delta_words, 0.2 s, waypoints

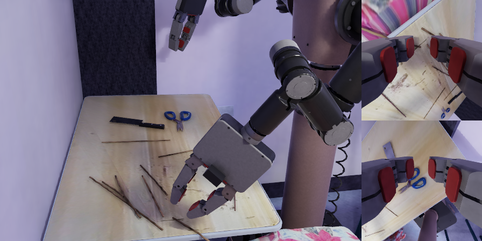R -18 399 1603, -32 95 -2, 56 21 80, 33. L 8 586 801, -51 83 24, -75 -56 36, 37. Camera 659, 0 41 91, 100 0 0

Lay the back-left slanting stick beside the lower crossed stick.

R away 1 tipaway 0 open 3 L down 2 tipaway 1 ccw 1 tipright 1 close 1
